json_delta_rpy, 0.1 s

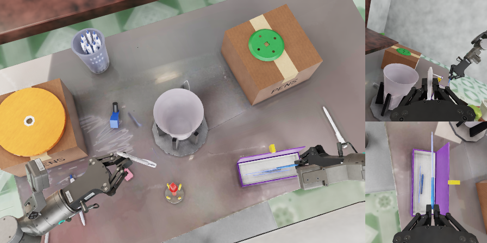R 189 -264 108, 34 42 -84, 94 -11 33, 4. L 298 111 253, 28 -96 9, -90 -23 36, 9. Camera 117 51 1045, 27 -9 -96, -32 -95 0

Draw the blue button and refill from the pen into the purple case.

{"right": {"position": {"x": -0.6, "y": -6.5, "z": -3.9}, "rotation": {"roll": -1.0, "pitch": 0.5, "yaw": -0.3}, "grip": 0.00}, "left": {"position": {"x": 0.5, "y": -0.6, "z": -3.1}, "rotation": {"roll": 1.1, "pitch": -1.0, "yaw": -1.3}, "grip": 0.00}}
